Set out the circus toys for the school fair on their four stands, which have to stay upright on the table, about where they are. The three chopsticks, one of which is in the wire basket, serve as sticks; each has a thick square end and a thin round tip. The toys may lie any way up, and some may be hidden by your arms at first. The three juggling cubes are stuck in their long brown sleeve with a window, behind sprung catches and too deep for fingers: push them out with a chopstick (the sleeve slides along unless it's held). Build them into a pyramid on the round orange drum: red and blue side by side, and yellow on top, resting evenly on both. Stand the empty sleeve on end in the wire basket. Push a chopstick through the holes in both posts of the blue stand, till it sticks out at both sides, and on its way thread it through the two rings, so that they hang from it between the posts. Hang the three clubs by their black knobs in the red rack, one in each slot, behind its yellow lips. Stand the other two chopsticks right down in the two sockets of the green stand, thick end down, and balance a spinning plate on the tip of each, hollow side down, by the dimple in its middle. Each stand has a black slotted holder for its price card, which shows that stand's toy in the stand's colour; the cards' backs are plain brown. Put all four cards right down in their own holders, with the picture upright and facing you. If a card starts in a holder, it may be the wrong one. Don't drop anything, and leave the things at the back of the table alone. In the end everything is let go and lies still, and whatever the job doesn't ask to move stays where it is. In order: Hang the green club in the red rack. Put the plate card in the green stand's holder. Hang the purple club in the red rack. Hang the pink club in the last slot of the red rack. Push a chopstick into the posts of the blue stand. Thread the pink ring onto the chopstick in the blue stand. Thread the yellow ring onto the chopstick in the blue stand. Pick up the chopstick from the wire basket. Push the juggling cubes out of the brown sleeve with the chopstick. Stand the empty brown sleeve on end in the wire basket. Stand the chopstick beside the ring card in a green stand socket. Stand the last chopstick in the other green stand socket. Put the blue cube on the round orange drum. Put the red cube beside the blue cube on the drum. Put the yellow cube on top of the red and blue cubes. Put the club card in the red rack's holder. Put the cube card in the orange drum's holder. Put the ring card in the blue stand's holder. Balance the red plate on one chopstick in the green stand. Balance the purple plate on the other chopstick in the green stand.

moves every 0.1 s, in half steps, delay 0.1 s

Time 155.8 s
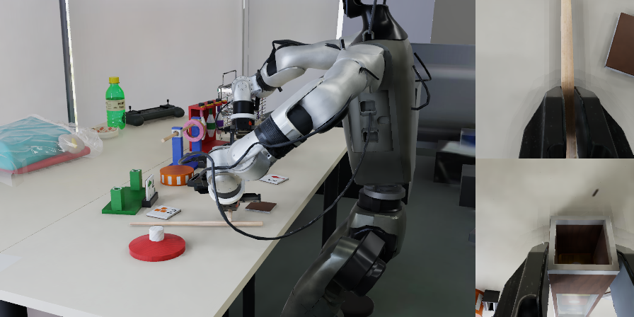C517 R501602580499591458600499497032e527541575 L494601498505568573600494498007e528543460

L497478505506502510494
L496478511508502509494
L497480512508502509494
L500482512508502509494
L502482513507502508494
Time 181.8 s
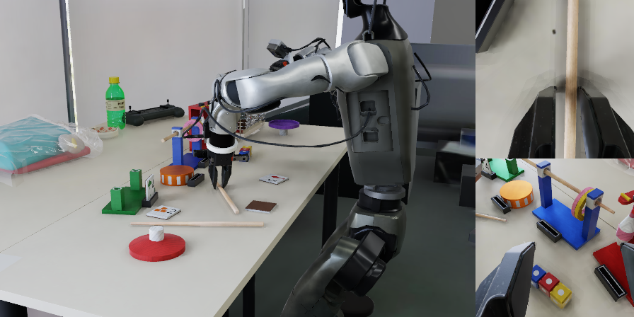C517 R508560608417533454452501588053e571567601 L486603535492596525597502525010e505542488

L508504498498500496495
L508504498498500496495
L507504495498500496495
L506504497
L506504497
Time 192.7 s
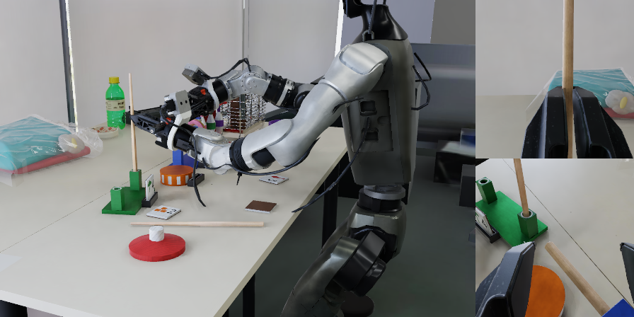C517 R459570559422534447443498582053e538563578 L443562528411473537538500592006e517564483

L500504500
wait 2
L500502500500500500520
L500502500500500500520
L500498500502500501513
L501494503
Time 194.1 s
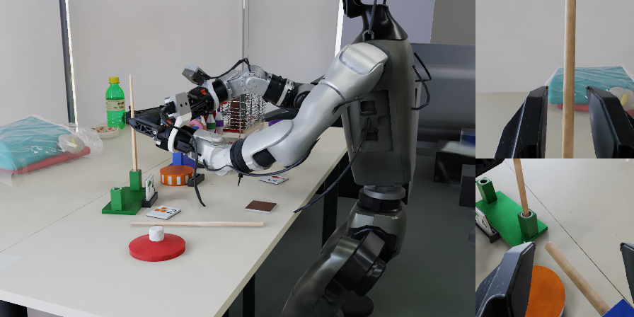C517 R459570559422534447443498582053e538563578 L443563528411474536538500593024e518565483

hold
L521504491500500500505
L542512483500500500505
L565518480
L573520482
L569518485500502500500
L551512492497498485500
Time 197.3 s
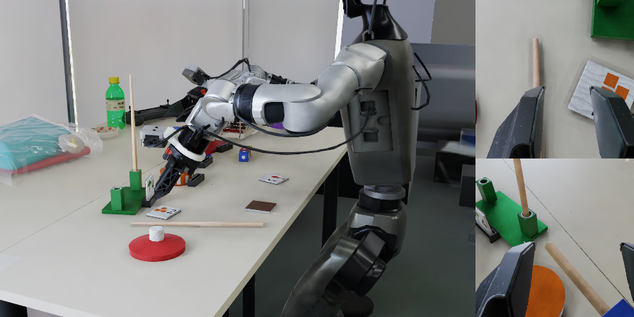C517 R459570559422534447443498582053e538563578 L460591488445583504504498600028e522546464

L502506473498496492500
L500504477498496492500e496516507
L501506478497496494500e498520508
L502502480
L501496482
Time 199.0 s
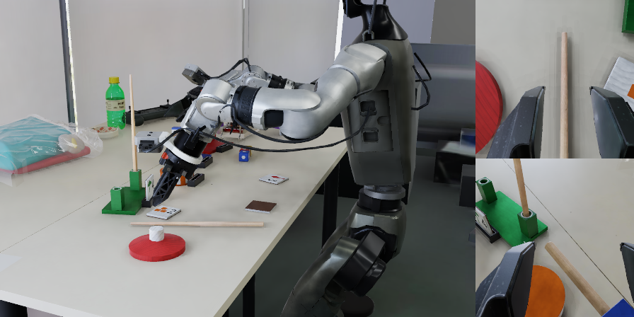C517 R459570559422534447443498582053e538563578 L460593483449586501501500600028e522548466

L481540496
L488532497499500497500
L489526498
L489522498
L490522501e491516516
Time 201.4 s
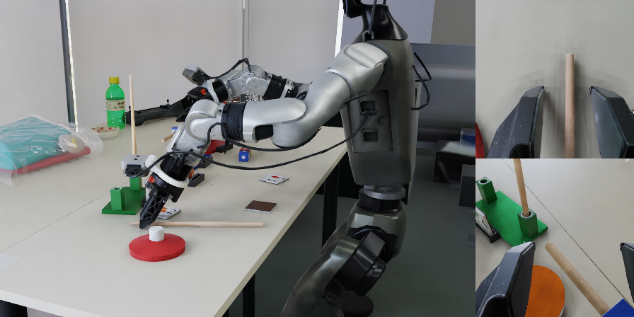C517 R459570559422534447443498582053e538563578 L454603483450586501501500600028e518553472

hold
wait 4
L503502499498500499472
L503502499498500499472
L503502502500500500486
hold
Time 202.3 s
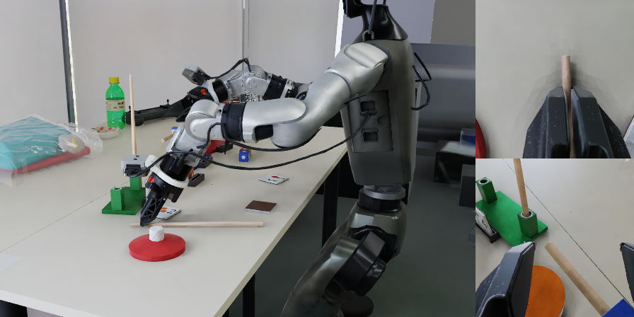C517 R459570559422534447443498582053e538563578 L454603482449586500501501600004e518553472

hold
hold
hold
R500498493494492506500 L502476501499500502497
R499496486488484512500 L500450500499500506497
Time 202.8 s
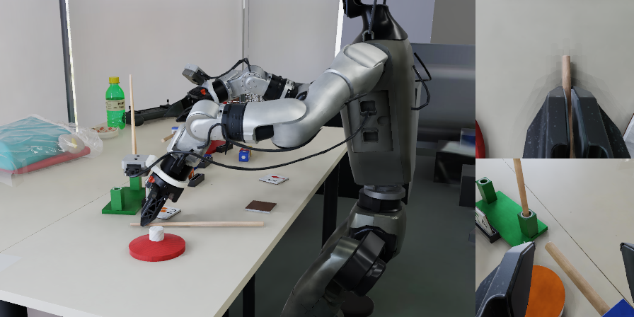C517 R459570558423534447442498582053e538563578 L454603483449586500501501600004e518553471

R498490476485478517500 L493428500496498523497
R498486471483478518500 L477408500494494543497
R497486473483478518500 L469394510495494553497
R499488474483476518500 L463382516496494555497
R499492486488484512500 L463380516496494555497
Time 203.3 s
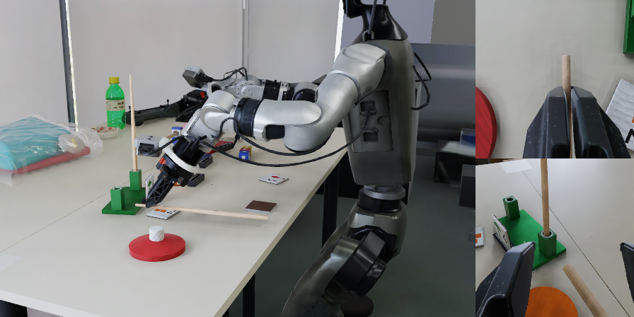C517 R458569553429520432431498572053e537561578 L456593484437578497501505600004e523553467

R501496494493494505500 L465382512497494554497
L472408504497494540497
R501494498 L473408503497494540497
L473402503495494544497
L476416502497494537497e498506503
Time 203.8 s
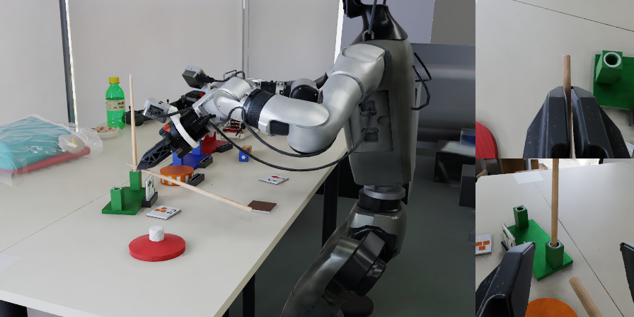C517 R458568552432515429427497569053e536559578 L452576489419558495498506600004e525554465

L476414502497494540497e496508507
L475404504497494545497
L478412501497494540497
L478408506499494541497
L479402509499494546497
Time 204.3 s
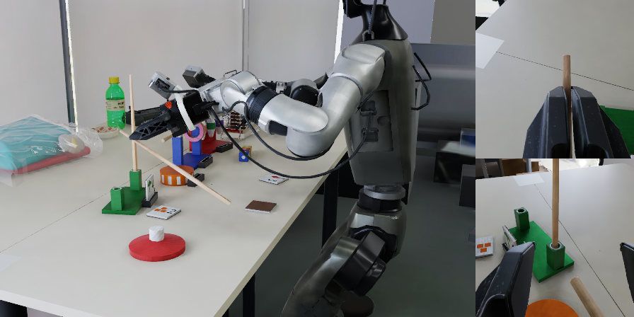C517 R458568552432514428427498569053e536560578 L449564491408538493496507600004e525555466

L483418506499494537497
L485422505498494538497
L482412508500494544497
L480398511499494553497
L481398512499496553497
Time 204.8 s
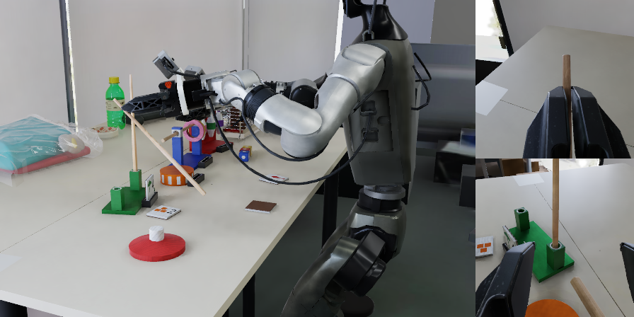C517 R458568552432514428427498569053e536560578 L445550495401514491492505600004e523557469

L484408512499494553497
L487416511499494553497
L493436505498496538497
L494440503497496540497
L493440505499496546497
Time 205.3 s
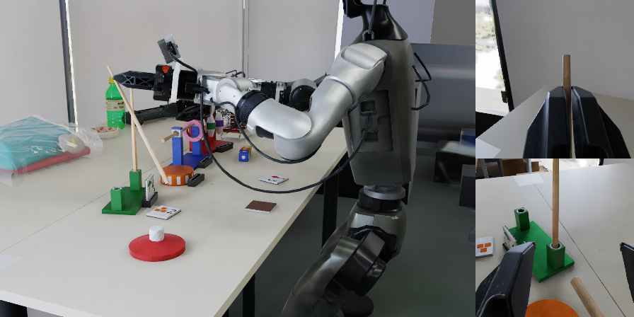C517 R458568552432514428427498569053e536560578 L442538498402486490489503599004e520559473

L496448502498496538497
L499458502497496540497
L500464504497498545497
L502474504497498540497
L506480501496498530497
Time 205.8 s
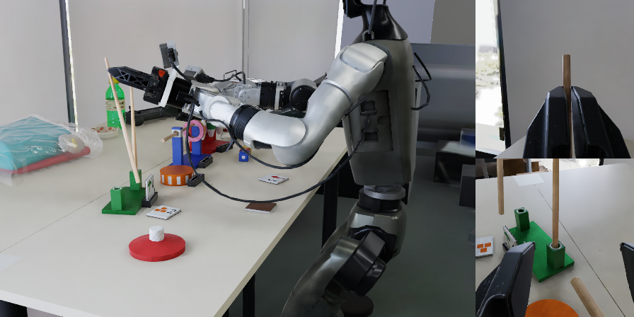C517 R458568552432514428427498569053e536560578 L440536499408464488487500599004e519563478

L506482501499500522497
L506488501498500520497
L506488501499500518497
L507488504497500517497
L507486504498500515497
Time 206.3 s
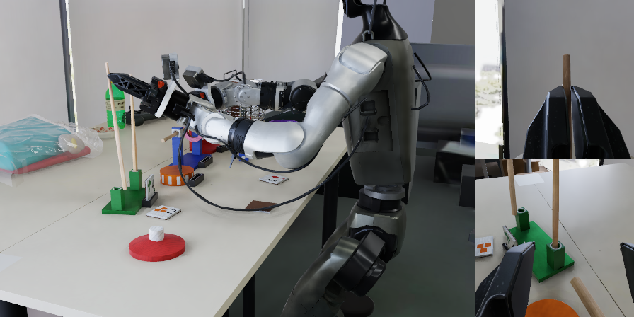C517 R458568552432514428427498569053e536560578 L440538499412455487486499599004e519565481

L507480504497502512497
L505474503498502511497
L507472504498502511497
L506472501498500511497
L506472501498500511497
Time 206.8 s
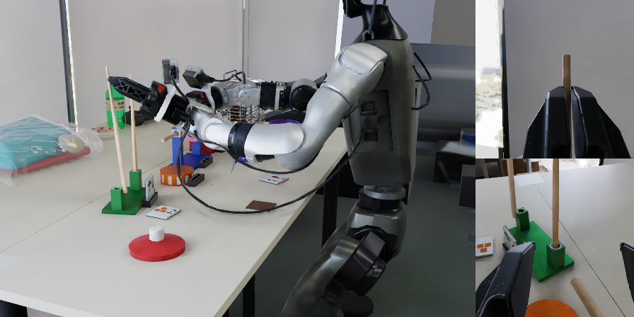C517 R458568552432514428427498569053e536560578 L440539499412454487486500599004e520566482

L505478503499500509497
L503486502
L502490501
hold
hold
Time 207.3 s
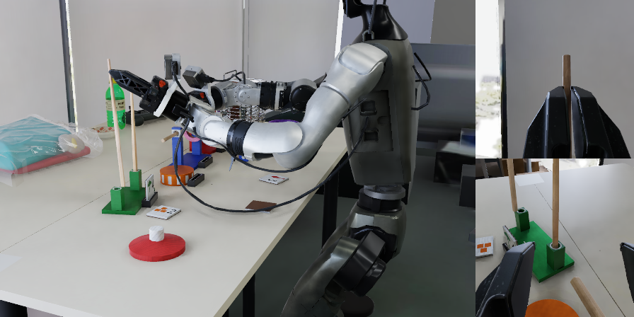C517 R458568552432514428427498569053e536560578 L440536499414450488486499599004e519566482

hold
hold
L500500500500500504497
L501500498498500511497
L501500498499500509497
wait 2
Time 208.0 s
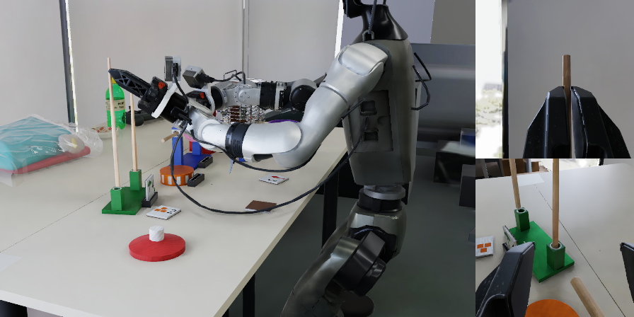C517 R458568552432514428427498569053e536560578 L441536499417446487485499599004e519566483

L501502503
L500502504
hold
hold
hold
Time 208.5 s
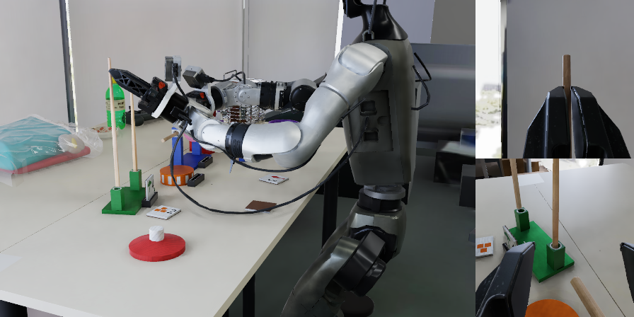C517 R458568552432514428427498569053e536560578 L441536499417446488486499599004e519566483

hold
L500504500
L500506500
L500508500
L500510500
L500510500
L500510500
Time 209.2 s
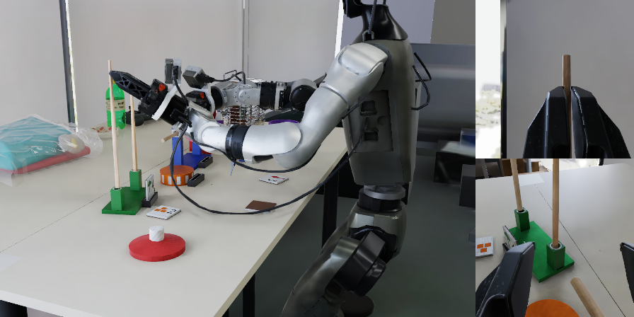C517 R458568552432514428427498569053e536560578 L441537499417446488486499599004e519566484

L500512500
L500512500
L500516500
L500518500
L498522499
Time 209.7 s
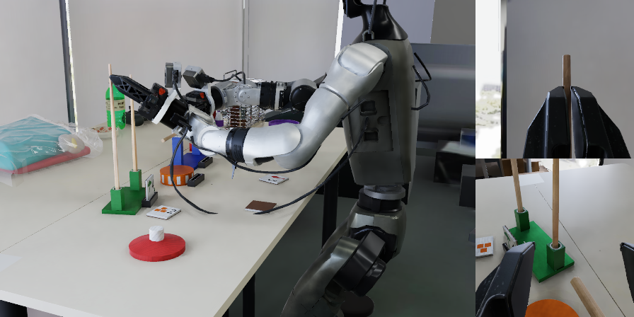C517 R458568552432514428427498569053e536560578 L441539499417446487486499599004e519567485

L498524499
L498526499
L500522500
L500514500
L500512500
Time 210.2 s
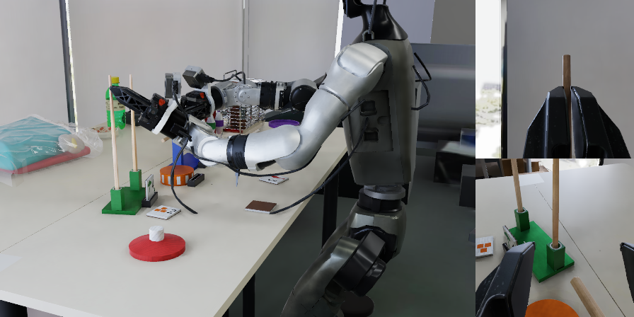C517 R458568552432514428427498569053e536560578 L440543499417446487486499599004e519568486

L499514502
L499514502
L499514502
L499516502
L499512502
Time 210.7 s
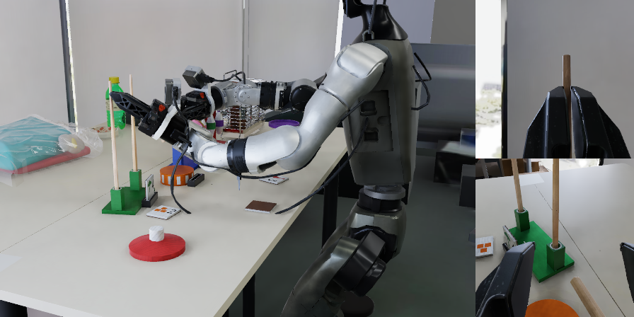C517 R458568552432514428427498569053e536560578 L440546499417446487486499599004e519568488

L500506500
L499504502
L499504502
L500504500
L499504502
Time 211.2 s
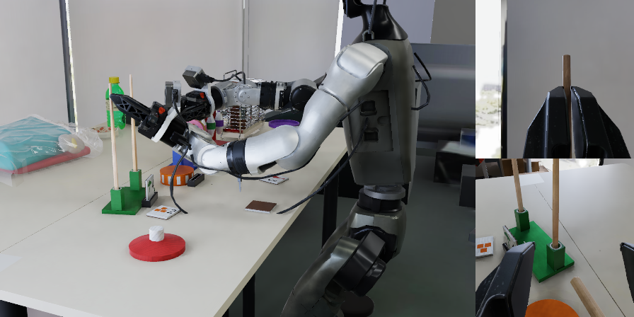C517 R458568552432514428427498569053e536560578 L440547499417445487486499599004e519568488

hold
L500504500
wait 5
L500502500500500500520
L500502500500500500520
L501500498500500500513
hold
L502494501
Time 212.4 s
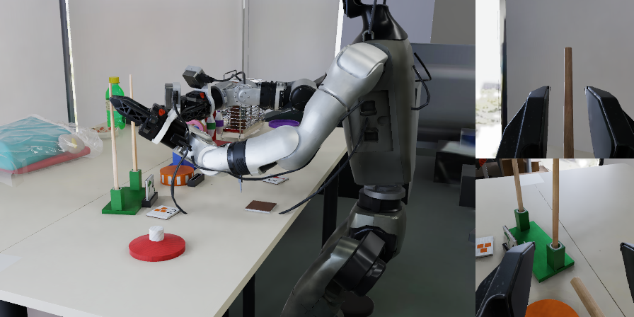C517 R458568552432514428427498569053e536560578 L440548499417446488486500599022e519569488

L500494500
L500496500
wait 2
R508496514 L520510502500500500522
R517490526 L539522504500500500522
R528478547 L552532514497506498511
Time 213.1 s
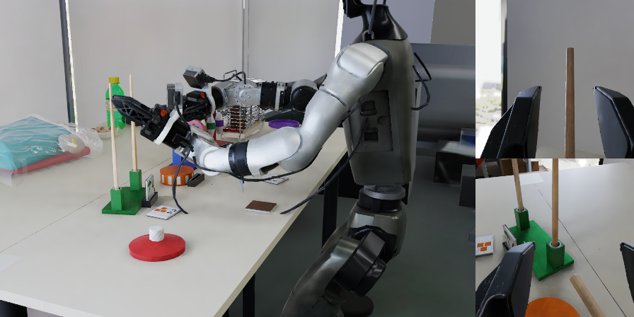C517 R459568553432515429428498569053e537560578 L442549499417446487486499599038e520569487

R536468558 L553530520493512496500
R528472547 L542522515493510496500
R531472546 L527516521491514495500
R536470553 L520516525489520491500
R538470562 L517520526486522487500
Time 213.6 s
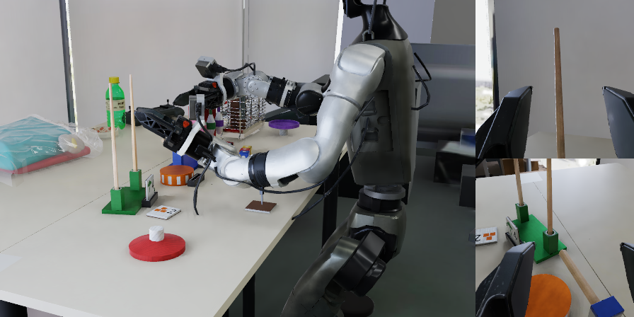C517 R466563564432515429428498569053e541563585 L451555502414449497494505600044e528572481

R537468559 L517522531487522486500
R541468561 L516524537486522485500
R538470562 L514526536487522486500
R538470562 L515528541487522483500
R540470563499498502500 L515530546487524483500
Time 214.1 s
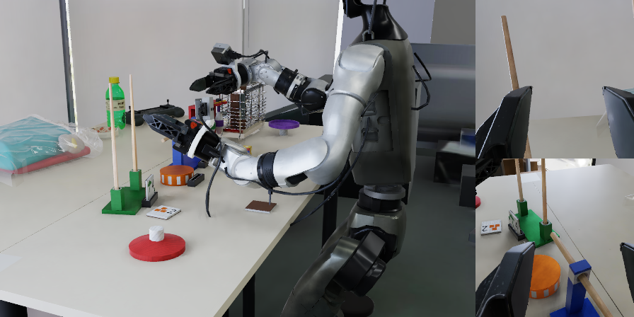C517 R474557578432515429427498569053e546562593 L455559510411458518512516598044e531571476

R537474559 L514528543487522486500
R523484536 L516532551485524482500
R509494517 L519538562482526480500
R502498508e511494513 L516530544487518486500
R502500508e513494514 L517532547487520486500
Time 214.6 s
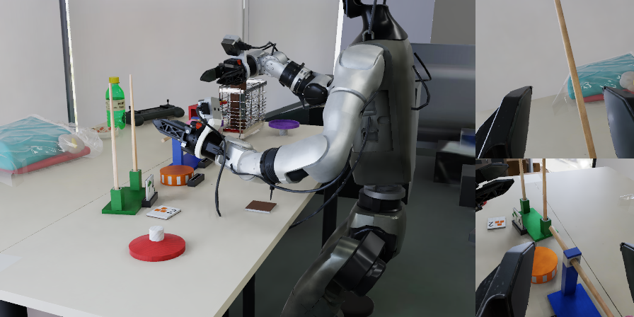C517 R479553585433514428427497568053e549560597 L458564522413471539533524591044e531569473

R500502504 L518530557484524484500
L514524547487520486500
R500500507 L517528550487520486500
R501498505 L521532556485522482500
L517524547487518486500
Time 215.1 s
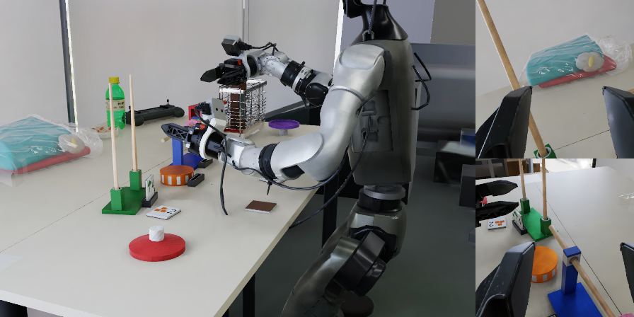C517 R479553586433514428427498568053e550559599 L462570533418485556550529582044e529568474

L520528549486520485500
L525530556484524484500
L522526545487520486500e496506511
L526528547487520486500e495506513
L529528554486522485500
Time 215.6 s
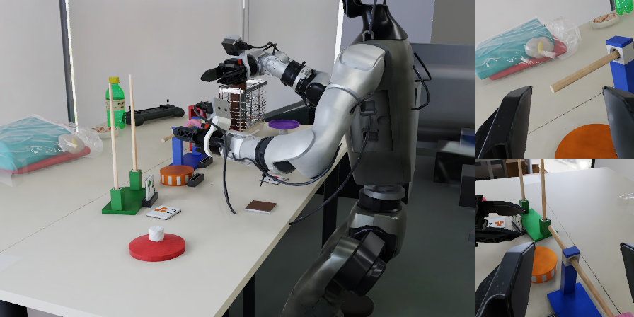C517 R479553586432514428427498568053e550559599 L467575545428500570566531568044e526567476

Re507494508 L521520543486518487500
Re508494509 L531526546487520483500
L537530552485524482500
L531524541487520486500
L535526543488522484500
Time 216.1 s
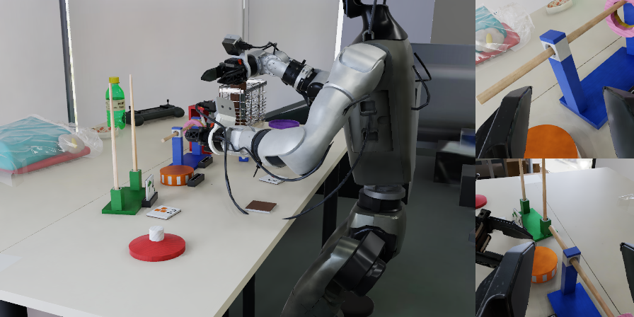C517 R479553586433514428427497568053e551559600 L473580556442515580580531552044e522567479

L543528550485524482500
L532522540489518487500
L536526537486520485500
L546526545485526482500
L534520534487520486500
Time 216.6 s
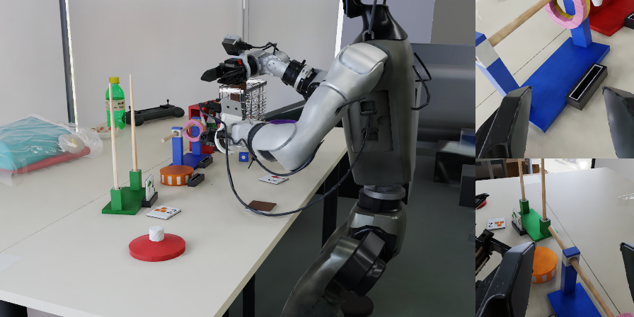C517 R479553586432514428427498568053e551558600 L481585566459529586590527534044e519566483

L537526531487520483500
L542526536485522482500
L531518530487518486500
L530520524487518486500
L531518523487518486500
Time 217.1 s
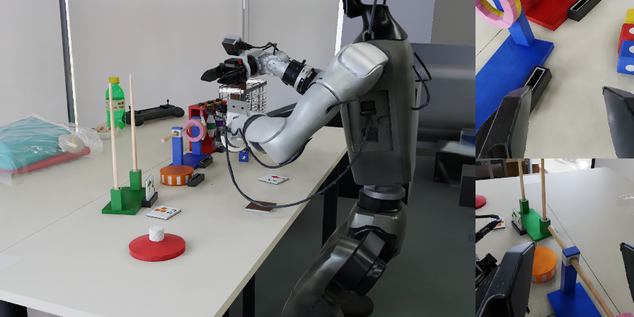C517 R479553586432514428427498568053e551558600 L489589573477542588597520516044e515565489

L532516525487518486500
L519510516493510489500
L515508514494510490500
L515506514494512490500
L515504514494514490500
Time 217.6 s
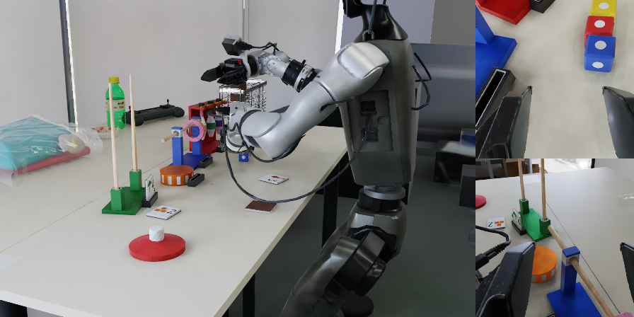C517 R479553586432514428427498568053e551558600 L495593577491550586599513503044e513563494

L514504513494512490500
L512502512493510492500
L514502513491516488500
L515504511487522483500
L511504509488520484500
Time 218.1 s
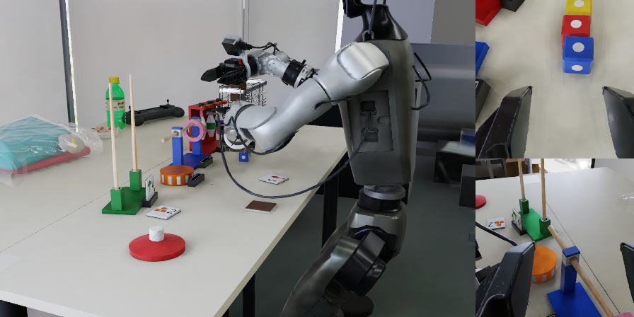C517 R479553586432514428427498568053e551558600 L498594579505556582599506490044e511561498

L506502506494510490500
Re505496507 L502500504
Re505496507 L501494505
L502492508
L500492507
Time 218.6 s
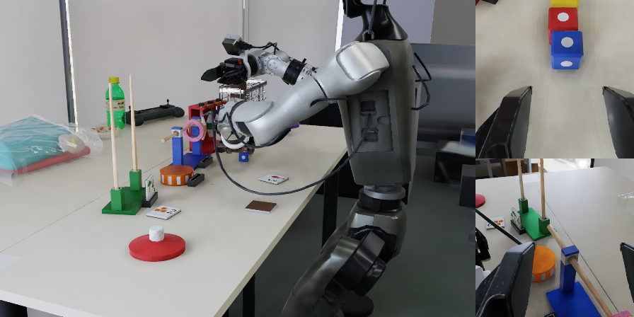C517 R479553586432514428427497568053e552558601 L499595579513560579599501484044e509559501

L500492504
L498494503
L498494503
L499496502
hold
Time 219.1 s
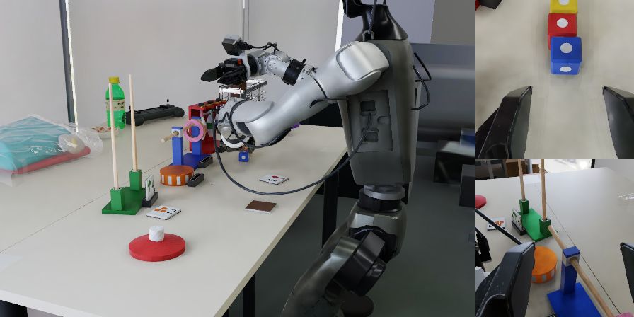C517 R479553586432514428427498568053e552558601 L499595580513559580599500484044e509559501

hold
hold
L504508516
L508516530500502500500
L504524533
L499528522
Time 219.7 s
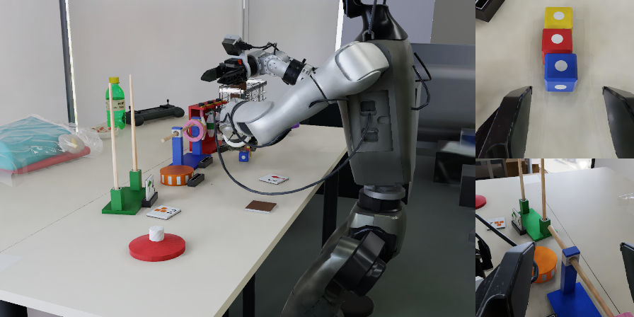C517 R479553586432514428427498568053e552558601 L500595584515557581599499483044e510560504

L499526518
L499522513
L500520512
L501518510
L501516510
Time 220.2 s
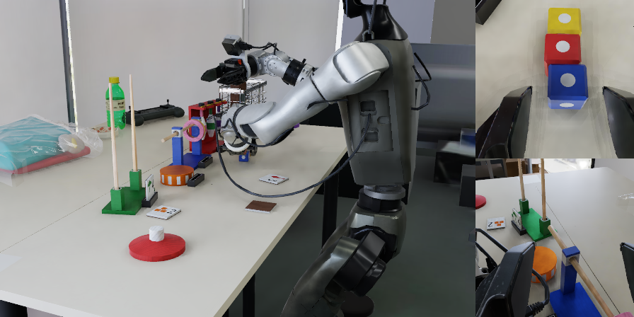C517 R479553586432514428427498568053e552558601 L500599588514558580599499484044e511561509

L500512507
L501512505
L503512506
L501512503
L502508501
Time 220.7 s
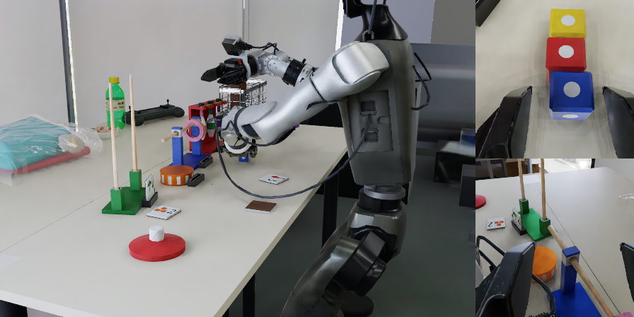C517 R479553586432514428427498568053e552558601 L501600591514558580599499484044e512562512

L503506499
L501506498
L501506498
L504506498
L503504499
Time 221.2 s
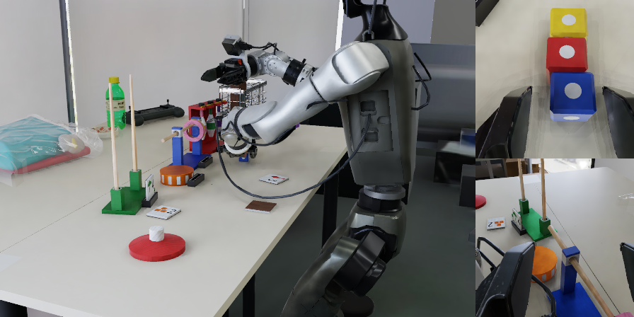C517 R479553586432514428427498568053e552558601 L501601591513558580599499484044e512562513

hold
hold
hold
L498500499500500500471
L500500500500500500471
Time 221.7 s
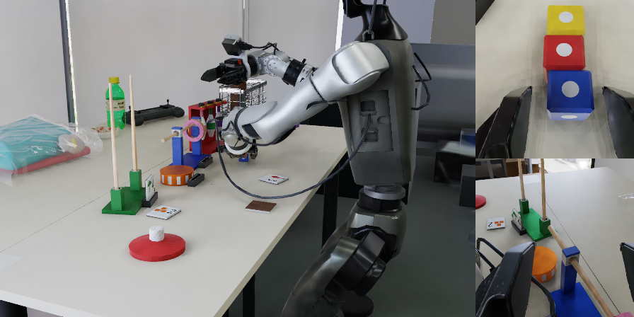C517 R479553586432514428427498568053e552558601 L501601590514559580599500483037e512562513

L500500500500500500484
L500500500500500500492
L500500500500502500492
L500500500500500500492
hold
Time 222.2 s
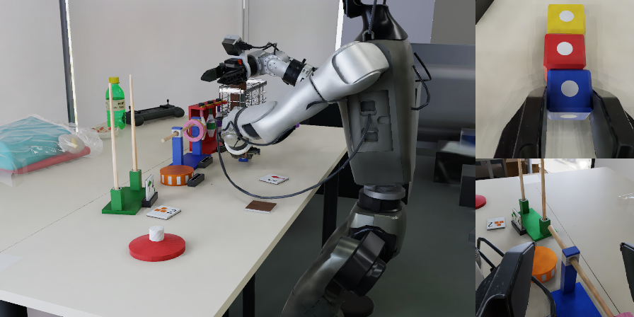C517 R479553586432514428427498568053e552558601 L501601590514559580599500483024e512561513

hold
hold
hold
R519488516 L501492498
R538476529 L501482498
R554462538 L502476501
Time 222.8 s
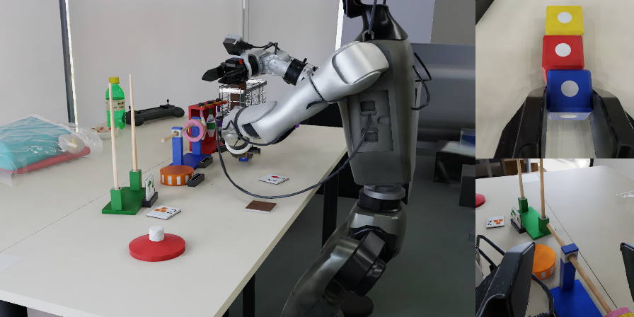C517 R481552588432515429428498569053e553557602 L501601590514559579598500482024e512561512

R557456538 L499472502
R548462533 L497476501
R529476517 L494472499
R511488504 L492466498
R504494500 L488464493
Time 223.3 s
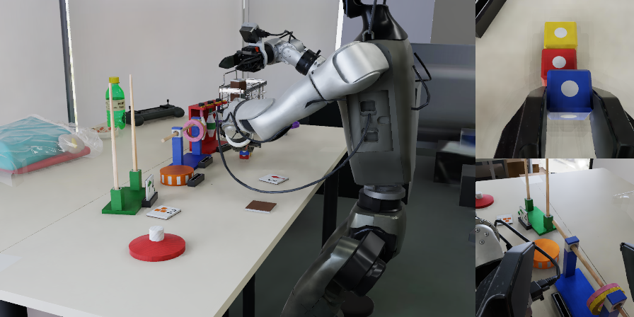C517 R490546595432514428427497569053e559555607 L501596590514560579598500482024e511560511

R502496501e511492509 L485466489
R502496501e511490509 L483472485503496499490
L481474484503492499490
L472474477503486499490
L464476467502480497490
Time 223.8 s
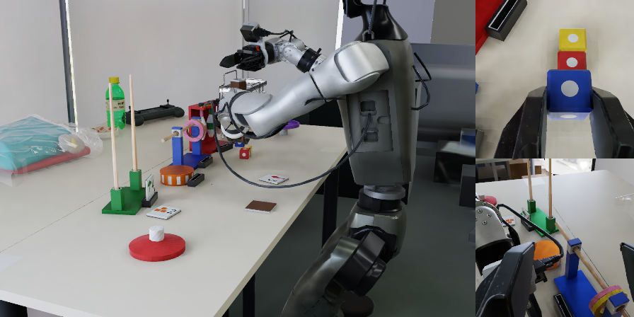C517 R491545595432514428427498568053e560554608 L498591587511559580599501485024e509557507

L450480455502476497490
L444482449502474497490
L439484446503474499490
L461488468503482499490
L459492467503484499490
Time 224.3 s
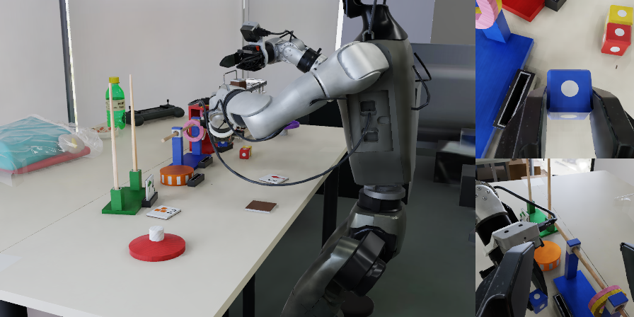C517 R491545595432514428427498568053e560554608 L487588576498560580600501502024e508556499

L449496456503480499490
Re509492505 L436498442503474499490
Re510492506 L452494458504480498490
L450494459503480499490
L444496453503478499490
